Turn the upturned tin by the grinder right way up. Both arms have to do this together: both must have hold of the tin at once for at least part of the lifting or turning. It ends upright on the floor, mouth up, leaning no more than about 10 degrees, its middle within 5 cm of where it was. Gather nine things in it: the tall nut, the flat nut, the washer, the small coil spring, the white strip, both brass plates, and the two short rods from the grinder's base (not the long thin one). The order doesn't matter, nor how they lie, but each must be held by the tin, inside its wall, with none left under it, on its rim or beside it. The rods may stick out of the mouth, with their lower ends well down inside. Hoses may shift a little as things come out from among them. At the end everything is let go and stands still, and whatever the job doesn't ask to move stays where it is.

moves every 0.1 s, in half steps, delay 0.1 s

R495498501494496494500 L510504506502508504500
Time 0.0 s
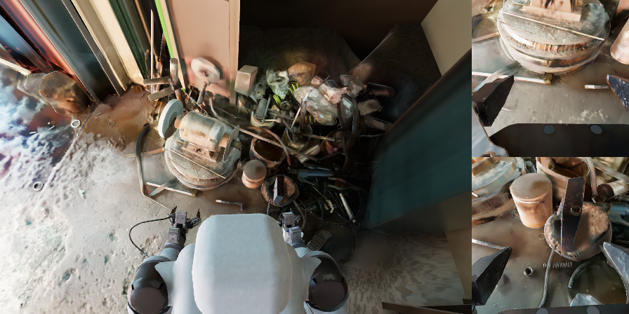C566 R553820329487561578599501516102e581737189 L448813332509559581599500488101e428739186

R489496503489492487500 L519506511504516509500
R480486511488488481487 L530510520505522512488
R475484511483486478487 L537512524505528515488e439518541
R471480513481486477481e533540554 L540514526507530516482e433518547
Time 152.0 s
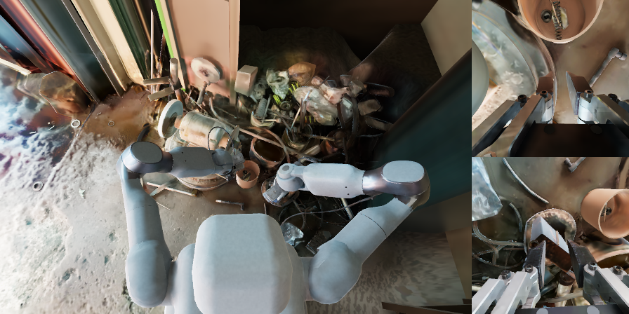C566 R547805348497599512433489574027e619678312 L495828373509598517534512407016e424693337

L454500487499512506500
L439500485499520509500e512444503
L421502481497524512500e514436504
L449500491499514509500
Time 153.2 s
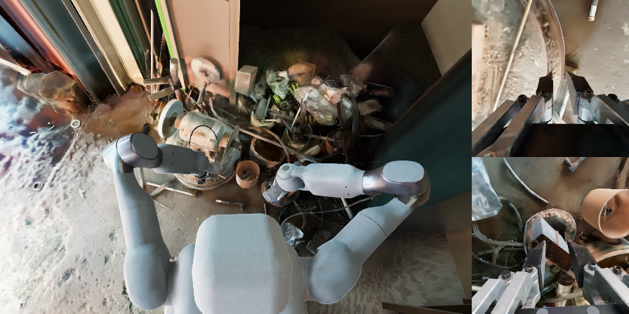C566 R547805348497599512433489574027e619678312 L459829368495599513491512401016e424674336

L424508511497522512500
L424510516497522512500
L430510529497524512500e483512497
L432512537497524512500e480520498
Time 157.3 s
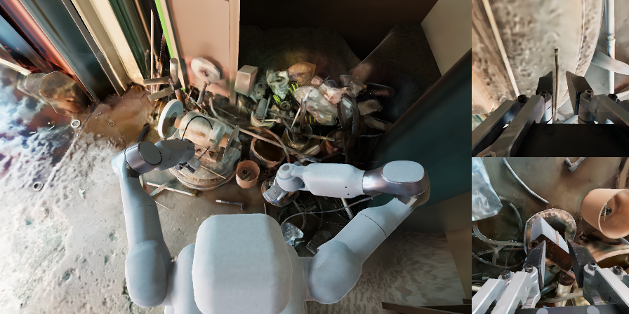C566 R547805348497599512433489574027e619678312 L432841390479597515446501416016e423692336

L498494503
L499492502
L501494503
hold
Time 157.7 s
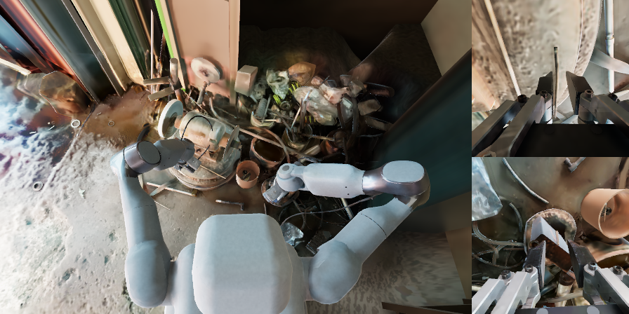C566 R547805348497599512433489574027e619678312 L431840389479597515446501416016e422691336

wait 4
L502500504500500500493
L505504503499500502493
L505504503500500500494
L505504499
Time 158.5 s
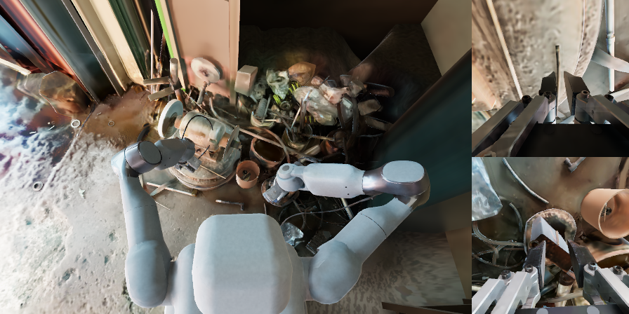C566 R547805348497599512433489574027e619678312 L432840390479597515445501416010e423691336

L501502498500500500491
L503502499500500500492e489510496
Le487510495
L504504498
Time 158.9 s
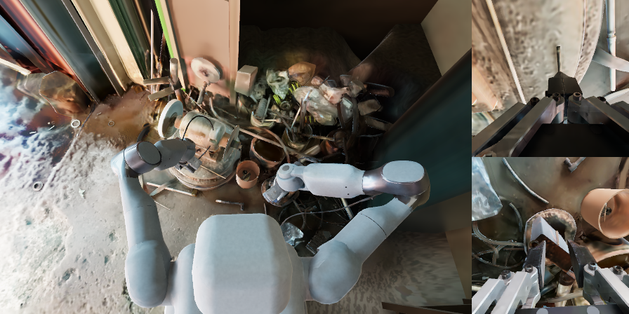C566 R547805348497599512433489574027e619678312 L432840390478597515445501416000e422692336

hold
hold
L500496500
L500492500
L500492500500500500514
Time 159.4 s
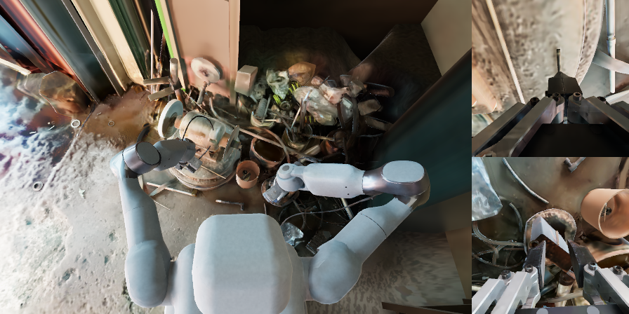C566 R547805348497599512433489574027e619678312 L432841390479597515445501416000e422692336

L498494503500500500514
L499496502500500500512
hold
hold
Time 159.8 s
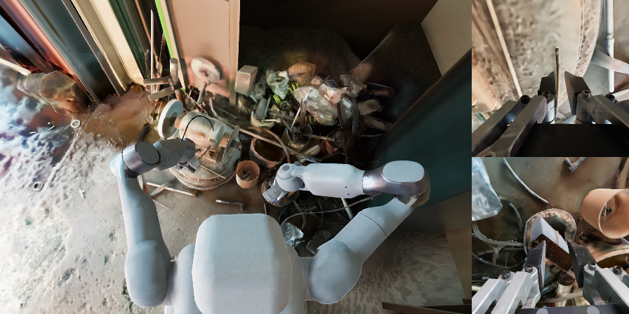C566 R547805348497599512433489574027e619678312 L432840390479597515445501416013e421692336

hold
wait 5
L500506500
L503512499
L504512498
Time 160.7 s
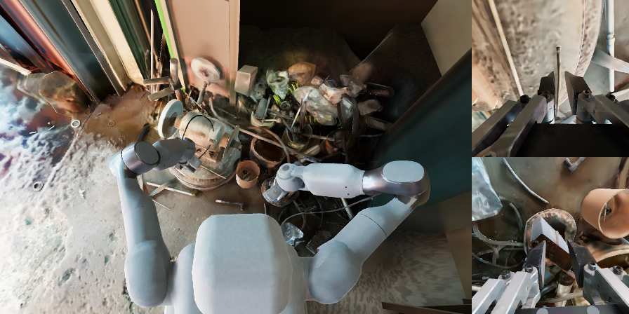C566 R547805348497599512433489574027e619678312 L432840390479597515446501416013e421692336

L504510498
L502508501
L502508501
L503508499e490514497
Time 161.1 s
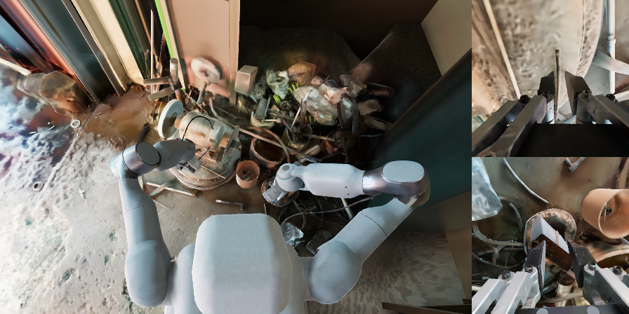C566 R547805348497599512433489574027e619678312 L432841390478597515446501416013e421693336

L504508498e489514496
L502508497
L502508497
L502508497
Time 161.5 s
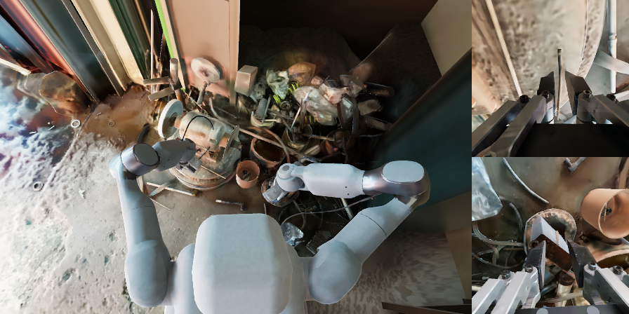C566 R547805348497599512433489574027e619678312 L432841390478597515446501416014e420694335

L502508497
L502508497
L503508495
L503508495
L503508495
L501508494
L503508495
L503508495
L503508495
L503506495498500499495
L503506495498500499495
L503506495
L502506497
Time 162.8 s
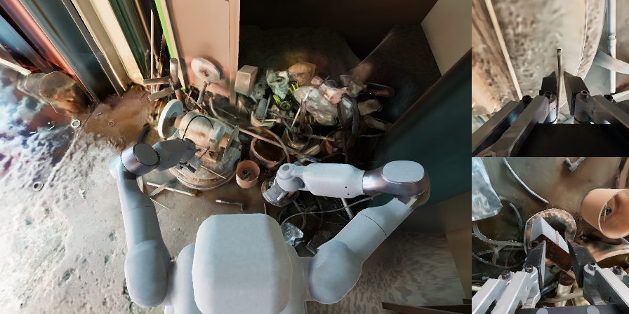C566 R547805348497599512433489574027e619678312 L432841390478597514446500416010e420694335

L502506497501500498491
L502506497501500498491
L503506495
L503504495
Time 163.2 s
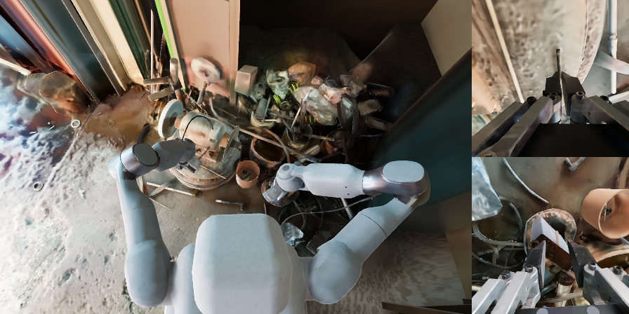C566 R547805348497599512433489574027e619678312 L432842390479597515446501416004e420694335

L502504497
L502504497
L503504495
L503504495
L502504497
L502504497
L503506495
L503504495
L502504497
L502504497
L503504495
L503494495
L502484497
L502468492498498499497
L498458492501494498497
L504448472502486492497
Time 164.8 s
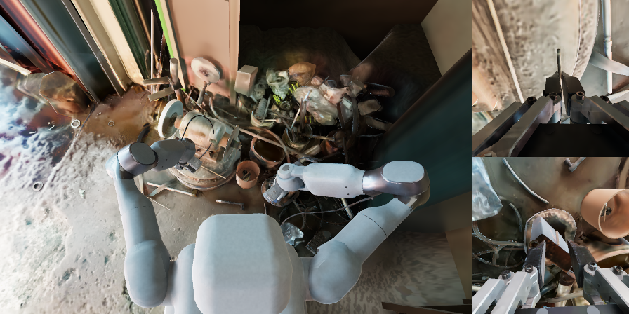C566 R547805348497599512433489574027e619678312 L432837388479597514447501415004e416690334

L510442455504480486497
L527438442504476481497e419456460
L543440435503472479497e419466453
L562448446501474478497
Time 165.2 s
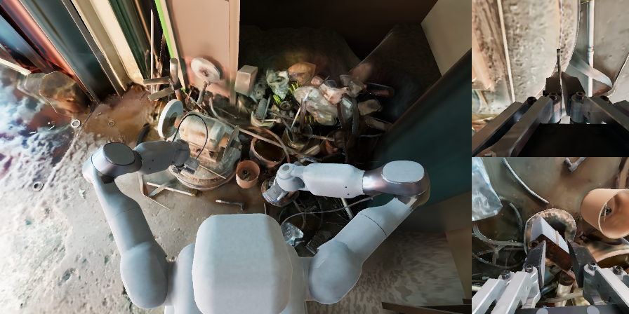C566 R547805348497599512433489574027e619678312 L435827380487598514462508408004e406683329

L566456462502476480497
L556464475504480486497
L556472484504482486497
L566474490503478483497
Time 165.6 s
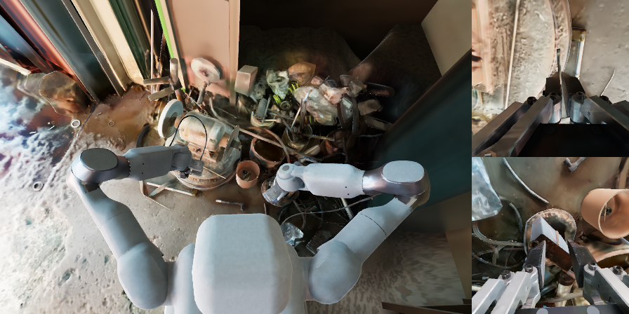C566 R547805348497599512433489574027e619678312 L447819372497599515479514403004e397680323

L564476493502480485497
L567482497502480485497e503504502
L570484504503478483497e509506508
L564486505504482486497
